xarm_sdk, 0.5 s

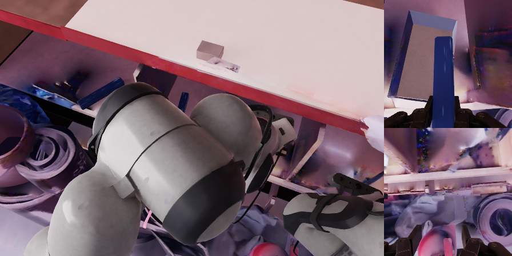R 380 -228 160, 27 0 -96, -12 -99 -3, 59. L 540 -34 153, 40 -20 -89, -10 -98 18, 30. Camera 43 58 1047, 48 16 -86, 33 -95 0
right.set_servo_cartesian([380.4, -228.0, 160.1, -178.1, -15.3, -7.2])
right.set_gripper_position(573)
left.set_servo_cartesian([540.0, -33.6, 152.9, 168.8, -24.3, -1.3])
left.set_gripper_position(289)

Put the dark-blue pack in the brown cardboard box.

right.set_servo_cartesian([427.8, -276.3, 130.2, -179.9, -19.7, -2.4])
right.set_gripper_position(577)
left.set_servo_cartesian([593.3, -37.8, 96.3, 180.4, -30.5, -11.7])
left.set_gripper_position(0)
